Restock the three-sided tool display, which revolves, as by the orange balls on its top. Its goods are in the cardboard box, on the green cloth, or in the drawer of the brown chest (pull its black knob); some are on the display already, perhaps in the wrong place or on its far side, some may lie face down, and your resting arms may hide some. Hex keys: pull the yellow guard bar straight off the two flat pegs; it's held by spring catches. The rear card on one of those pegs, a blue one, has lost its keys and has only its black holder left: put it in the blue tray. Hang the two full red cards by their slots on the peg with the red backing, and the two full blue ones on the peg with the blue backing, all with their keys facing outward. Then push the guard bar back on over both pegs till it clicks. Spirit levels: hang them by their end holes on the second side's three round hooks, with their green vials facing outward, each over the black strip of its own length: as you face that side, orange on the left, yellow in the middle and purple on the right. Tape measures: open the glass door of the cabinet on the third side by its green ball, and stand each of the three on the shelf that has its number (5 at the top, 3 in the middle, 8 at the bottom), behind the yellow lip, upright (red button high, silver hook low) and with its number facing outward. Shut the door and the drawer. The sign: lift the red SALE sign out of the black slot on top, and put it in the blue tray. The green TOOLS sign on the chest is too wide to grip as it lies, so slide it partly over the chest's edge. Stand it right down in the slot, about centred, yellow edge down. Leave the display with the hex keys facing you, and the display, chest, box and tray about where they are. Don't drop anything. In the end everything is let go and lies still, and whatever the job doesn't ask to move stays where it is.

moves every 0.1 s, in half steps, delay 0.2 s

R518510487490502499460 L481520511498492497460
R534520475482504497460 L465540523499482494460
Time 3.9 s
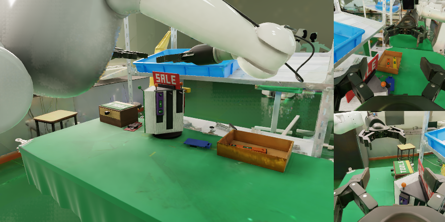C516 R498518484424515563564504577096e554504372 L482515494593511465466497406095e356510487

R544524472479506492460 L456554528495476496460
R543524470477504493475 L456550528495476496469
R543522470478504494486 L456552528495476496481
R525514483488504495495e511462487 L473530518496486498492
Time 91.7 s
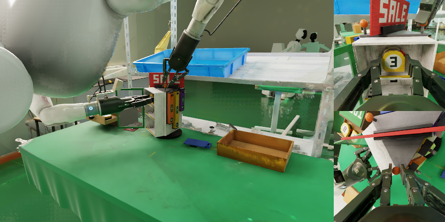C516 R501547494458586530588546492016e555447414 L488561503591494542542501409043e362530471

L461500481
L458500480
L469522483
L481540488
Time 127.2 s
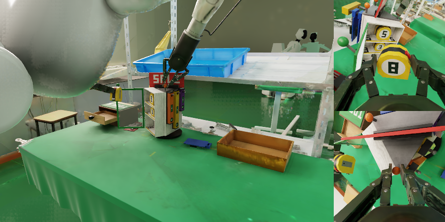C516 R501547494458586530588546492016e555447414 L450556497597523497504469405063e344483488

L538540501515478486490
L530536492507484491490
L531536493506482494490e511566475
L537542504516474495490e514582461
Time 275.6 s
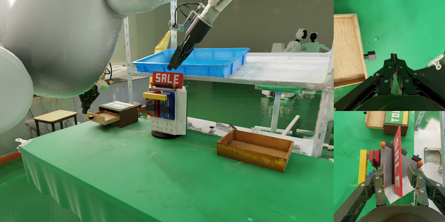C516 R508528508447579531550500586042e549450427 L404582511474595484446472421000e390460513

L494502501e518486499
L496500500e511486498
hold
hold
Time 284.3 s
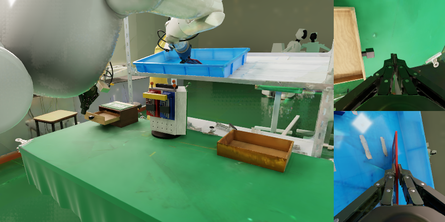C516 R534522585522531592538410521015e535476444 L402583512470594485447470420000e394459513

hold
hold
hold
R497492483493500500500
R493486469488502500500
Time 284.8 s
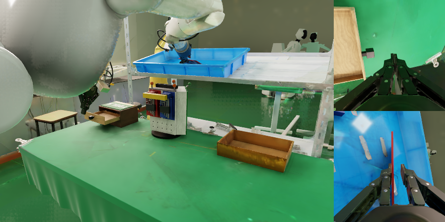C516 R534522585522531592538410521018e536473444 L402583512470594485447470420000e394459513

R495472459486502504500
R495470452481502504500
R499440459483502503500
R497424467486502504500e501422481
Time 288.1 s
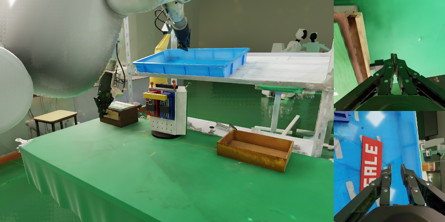C516 R531507573522546586541416535018e537451441 L418594532478597494442482421000e405468514

L513502514
L509500511501500497500
L511500510e503496501
L513502514
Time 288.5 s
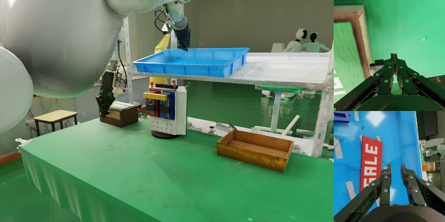C516 R531507573522546586541416535018e537451441 L419594534478597494441482421000e407469514

L517500518503500498500
L516500519505500497500
L515502517504500495500
L514502515
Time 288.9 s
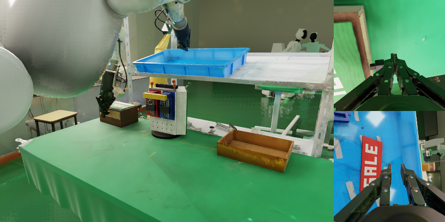C516 R531507573522546586541416535018e537451441 L420594534478597494442482421000e408469514

L514502515
L514502515
L513502514
L513502514
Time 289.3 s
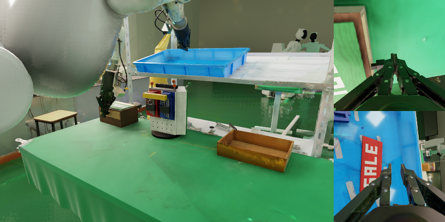C516 R531507573522546586541416535018e537451441 L420594534478597494442482421000e408469514

L513502514
L513502514
L509486511
L506468506
L494448494
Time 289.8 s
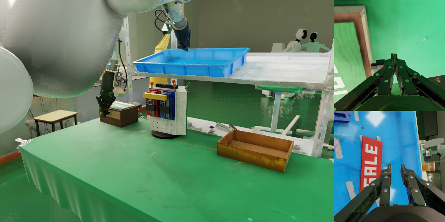C516 R531507573522546586541416535018e537451441 L420594535479598494441483421000e407468514

L486438485
L512444516505500493500
L536452546509500483500
L544468560511500480500
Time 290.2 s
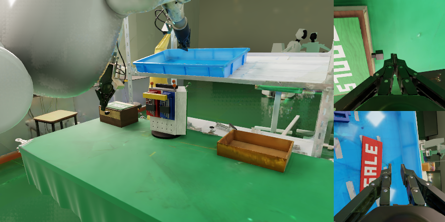C516 R531507573522546586541416535018e537451441 L421582535482598497440486421000e402460513

L543480561512498481500
L539486558511498484500
L543486561510500482500
L541488562512500481500
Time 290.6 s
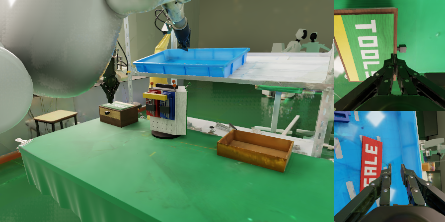C516 R531507573522546586541416535018e537451441 L430577547495600505440501420000e398457513

L539490558513498483500
L535492556511498484500
L535492551511500487500
L525494543507498489500
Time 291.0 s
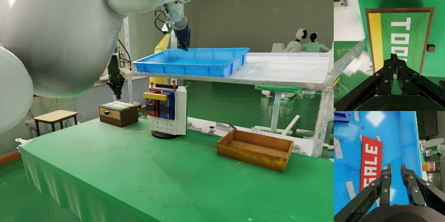C516 R531507573522546586541416535018e537451441 L439575560508599514441516421000e395458513

L523496535507500491500
L514498524505498493500
L507510512
L500518504
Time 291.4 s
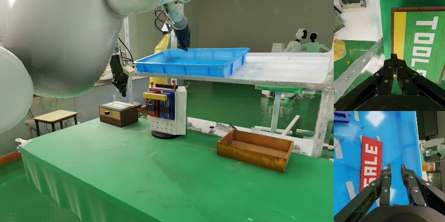C516 R531507573522546586541416535018e537451441 L444573567514597519442523422000e394460513

L499520503
L500516504
L502514503
L504514502
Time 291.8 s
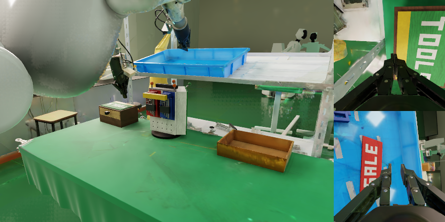C516 R531507573522546586541416535018e537451441 L444577568514597519443524422000e394462513

L503516501502502499500
L501512502
L496506500
L497502502
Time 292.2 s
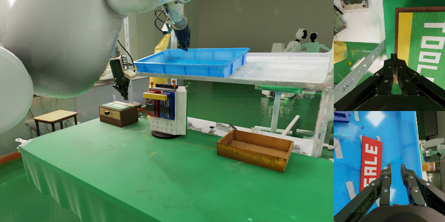C516 R531507573522546586541416535018e537451441 L445580569515597519442525422000e395463514

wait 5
L503506501
L505512501
L508518502
L508520502
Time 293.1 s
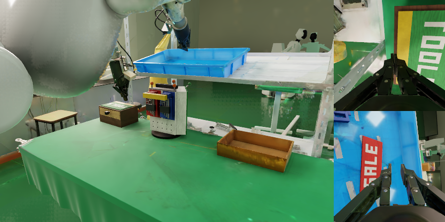C516 R531507573522546586541416535018e537451441 L445581569515597519442525422000e395464514

L505514501
L503508501
L503502501
hold
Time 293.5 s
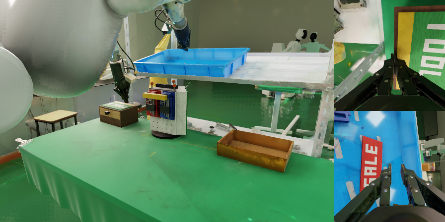C516 R531507573522546586541416535018e537451441 L446584569515597519442525422000e396466514

L500500496
L498502492
L493502488
L487502486
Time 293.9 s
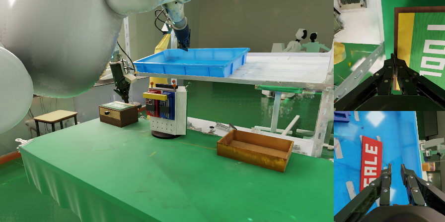C516 R531507573522546586541416535018e537451441 L446584569515597520442525422000e395466514

L482504481
L477504476
L476502475
L478502478
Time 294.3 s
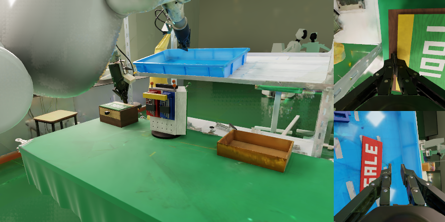C516 R531507573522546586541416535018e537451441 L444584566516597520442526422000e391465513

L481504483
L487504489
L487502489
L485502486
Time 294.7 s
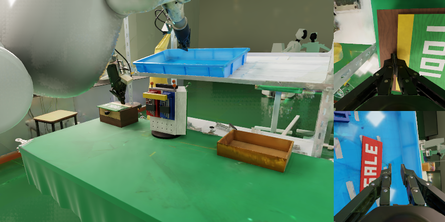C516 R531507573522546586541416535018e537451441 L442584563516597520442526422000e387463513

L485504486
L486504487
L487504489
L489504493
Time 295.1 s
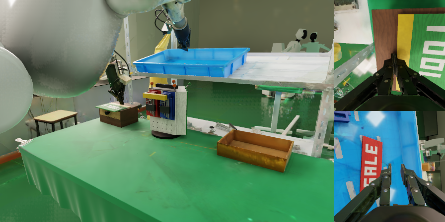C516 R531507573522546586541416535018e537451441 L440584561516597520442526423000e385463512

L493504495
L493504495
L493504495
L493502495
L493502495
L494502497
L495502496
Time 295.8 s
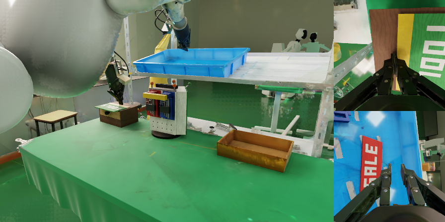C516 R531507573522546586541416535018e537451440 L439584560516597520442525423000e384463512

L496502498
R507504477491504505522 L499484503
R513508455482506513522 L504466507
R520504442481508516514 L511464507498494492528
R522506434482510517500 L514472504496488486528
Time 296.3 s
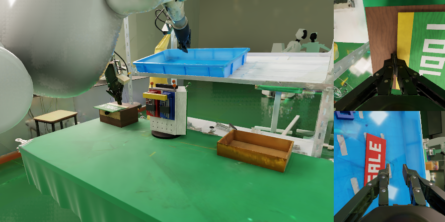C516 R532509568522553582544420540036e537448439 L437582560514597519442523422000e383462512

R517508434481510516500 L504482502495486487521
R518506436484508516500 L507484500493488483505
R517506434485508518500e522492471 L505488497493486481500
R522508431484510516500e522496473 L500494496492482482500
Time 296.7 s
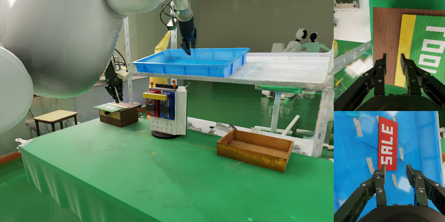C516 R536511555519566573555431547039e540441433 L438579559521597515451524416027e379462511

R511504456490506511500 L506492499495490487500
R511504456491506512500 L505490501497490488500
R514508441487508514500 L503492498495486484500
R522506431487510514500 L501492497493484481500
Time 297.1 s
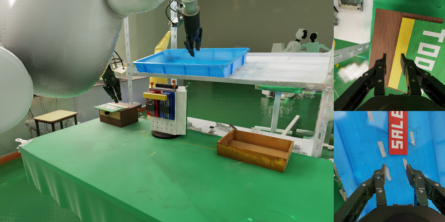C516 R539513543516574565564442550039e543440428 L437578556529595512461523411027e372464509

R513504455493506511500 L505492501496490486500
R513504455493506511500 L505492504496490486500
R514506441489506513500 L505490501494486482500
R521506432489508516500 L498492501493482483500
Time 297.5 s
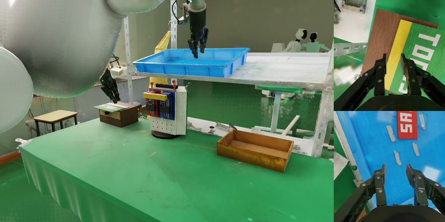C516 R543515531513580559571452551039e547439422 L436578554537592510470522407027e365467506

R511504456493506511500 L502490503496488489500
R511506456494506510500 L503490505497490488500
R512508442492506514500 L504490502495486484500
R521510430490510515500 L498492501493484481500
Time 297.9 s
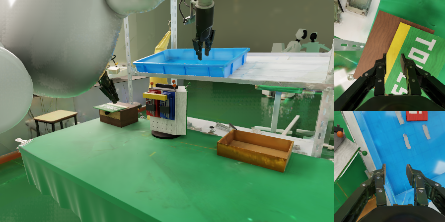C516 R546517520508585553577462551039e550439417 L435578552544589509481519404027e360469503

R511504456494506510500 L501490506496490486500
R510508457493506509500 L499492505496486489500
R513514444491508512500 L503490501495486484500
R519516433490508515500 L497492499494484482500
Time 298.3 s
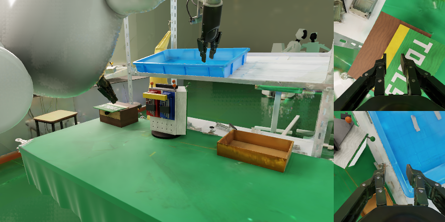C516 R549520508503588547582471549039e553440411 L434577551552585509492515401027e354472499

R511510456494506510500e508492470 L499492505497488488500
R510514457494506510500e505492469 L500490507497488488500
R513518446493506511500 L502490503495486484500
R522524434491510512500 L495492503494482482500
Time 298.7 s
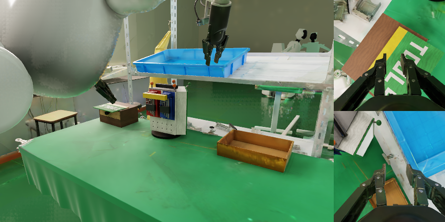C516 R551523497497591542587481546039e555440405 L434577549559580510501511401027e350474496

R511516456494506510500 L497492506496488489500
R511520456494506510500 L496492505496488489500
R512524445493508511500e507500468 L501490502495486484500
R517530434491510512500e507500464 L494494501494482482500
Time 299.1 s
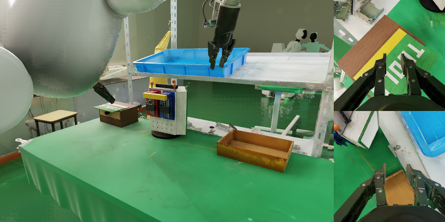C516 R555527487493592538590490543039e557442399 L433576547566574511511505401027e346476492

R512514461496508509500 L497492506497488488500
R512516461495508507500 L494494506496488489500
R513522446493508509500 L498492504494484485500
R517530434491510512500 L491494501493482483500
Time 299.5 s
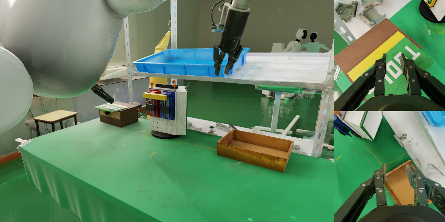C516 R558532476488593534593498537039e559443393 L432576546572568514520499402027e343478488

R511520456493508509500e500498477 L495494507496488489500
R511520456495508507500e499494475 L494494506496488489500
R513520451496508509500 L498492501495486484500
R518528436494512510500 L492496498493482483500
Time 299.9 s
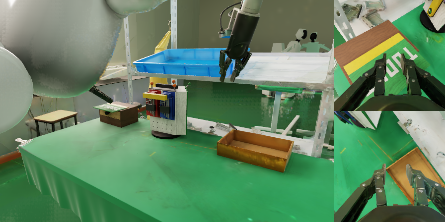C516 R560537465484594530594506532039e560445387 L431575545577562518528493404027e341479486

R510518457495508507500 L493496504496488489500
R511518456494508506500 L495496503496488489500
R514524448494510506500e498500473 L497494502495484487500
R516530433492510507500e500502468 L494496497491482484500
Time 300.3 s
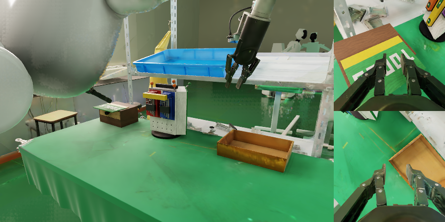C516 R563541455481594527596512526039e560447382 L429575543581555523536486408027e339480484

R512516461497508506500 L492498502494488490500
R512516461496508505500 L493500500496490489500
R514524445494510506500 L499496498495486484500
R519530433492512507500 L494500494491484484500
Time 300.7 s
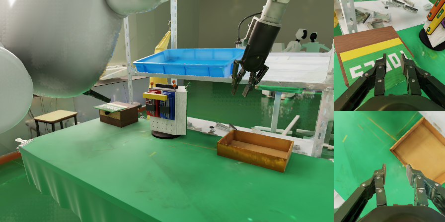C516 R566546444478594525597517519039e561448377 L428574542583548528542478412027e339481483

R511520456496508505500 L496498498494490490500
R504508484e495488491 L495498496494486485500
Re495480499 L493496495490478476500
R501496506 L490502487487474473500
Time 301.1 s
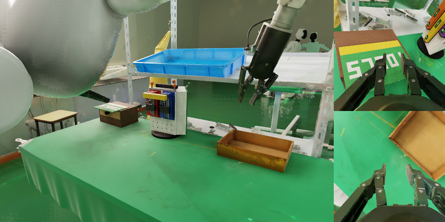C516 R568551434476595522597521513039e561450373 L427573540585540534548469418027e339486482

R501496506 L490500487489474474500
R500496504 L490500487487476473500
R499498503 L491500489487476473500
R499498503 L489500490489474474500e501560462
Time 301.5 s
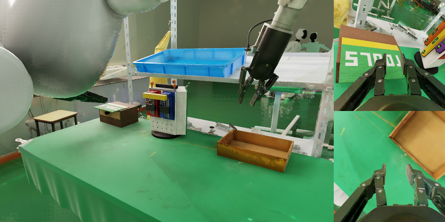C516 R569550435477595523597521513039e560448373 L425573538585529545553454429027e340494480

L490500487489474474500e501562453
Re497486502 L489504485489476474500
Re496484500 L488504488488476472500
L489504490488474472500
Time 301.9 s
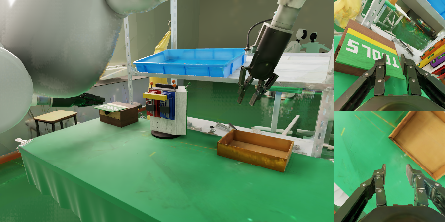C516 R568550435477594523597521513039e560448373 L422572534579516559554436445027e341507472

L489504490489474474500
R500502496 L489508490489474474500e510552434
L488510491489474474500e511550428
L489516490489474477500
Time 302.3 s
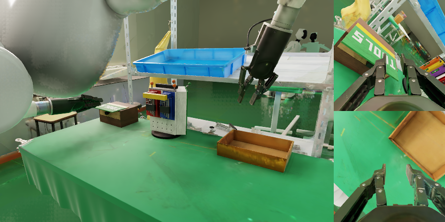C516 R569550435477595523597521513039e560446374 L419572532569506572548422460027e345518463

L490516494488474475500
L491516501489474474500
Re497488502 L492520502490472476500e534544431
Re497486502 L495520503489472474500e535540429
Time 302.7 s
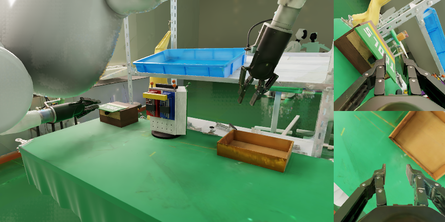C516 R569550435477594523597521513039e559446374 L417575531555501583539411475027e349527450

L498524501488474475500
L499522505489474474500
L499522510489474474500
L500516512491476477500e551528452
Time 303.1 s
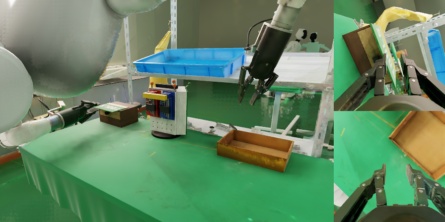C516 R569550435477594523597520513039e559445374 L416579531538499592524404489027e358535439

L500514512494478478500e549524453
L502516503494484482500
L503516505493484483500
L499516510493480481500
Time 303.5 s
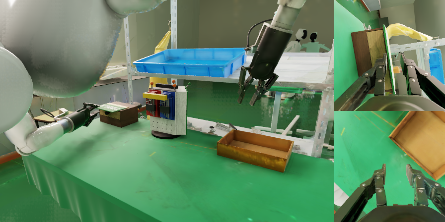C516 R569550435477594523597521513039e559445374 L416582532524499597510401496027e367540431

L503514510494484482500
L503506505498492492500e525506483
L500502504e508502486
L503506501
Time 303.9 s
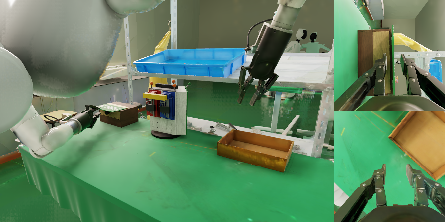C516 R569550435477595523597521513039e559445374 L415583534513500599500400500027e374543429

L501506502
L501504502
L501504502
hold
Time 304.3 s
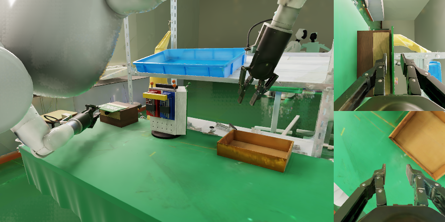C516 R569550435477595523597521513039e559445374 L415584534513500599500400500027e374543427

hold
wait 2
L495500512500498500500
L491498524502496499500
L492498530
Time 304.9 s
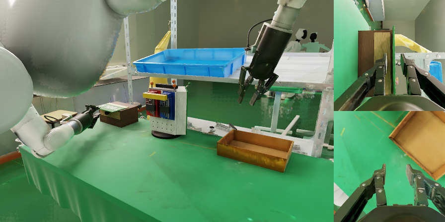C516 R569550435477595523597521513039e559445374 L415584534513501599500400501027e375543428

L496500525
L499500522
L498500513
L498498513
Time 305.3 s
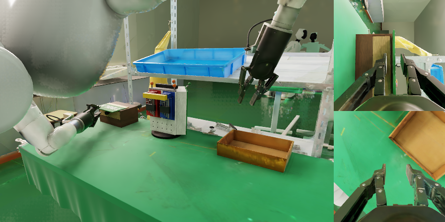C516 R569550435477595523597521513039e559445374 L415584540512500599500400500027e376543430

L499500514
L498498517e502500499
L499500514e501500497
L501502509
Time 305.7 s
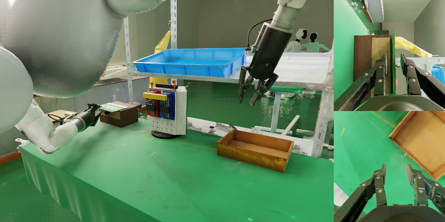C516 R569550435477595523597521513039e559445374 L415584543512499599500400499027e376544431

L500502504498500501472
L499498503500498500472
L497500499500498500484
hold
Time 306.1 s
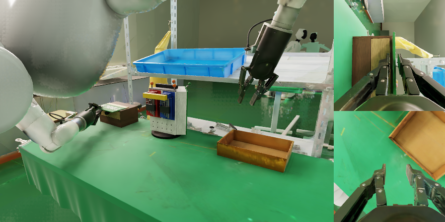C516 R569550435477595523597521513039e559445374 L415584544511500599500400500004e376544431

hold
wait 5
L497490499
L498480501
L491458489
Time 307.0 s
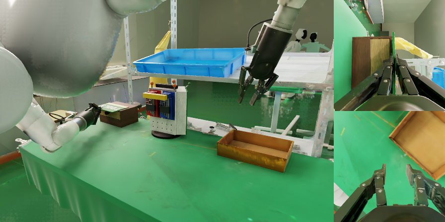C516 R569550435477595523597521513039e559445374 L415583543511500599500400500004e374543431

L484442477502502499497
L501442478509516507497
L524446486515528514497
L533448490517530518497
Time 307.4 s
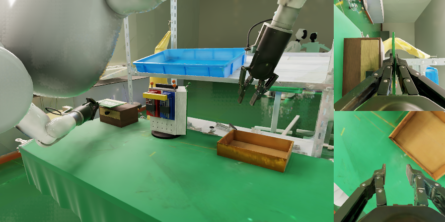C516 R569550435477595523597521513039e559445374 L414574540515499599502400498004e366539430

L535448489519530517497
L535448489519532517497
L535450489519532517497e457470525
L534450487519530517497e461470525
